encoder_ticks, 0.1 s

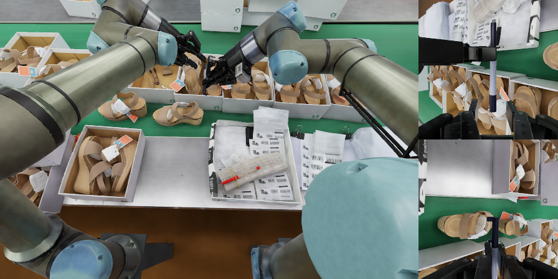R joints 91 -79 99 -112 -46 2, 547 25 251, 0 71 -70, 0 70 71, 11. L joints 72 -70 89 -127 -133 -24, 622 55 272, 0 -71 -71, 0 71 -71, 40. Camera 68 -3 757, 46 2 -89, 3 -100 -1
3087,1153,3173,775,1529,2076,11,2864,1251,3058,604,538,1771,40

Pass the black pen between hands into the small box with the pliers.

3087,1153,3173,775,1530,2076,0,2843,1267,3078,548,545,1735,40
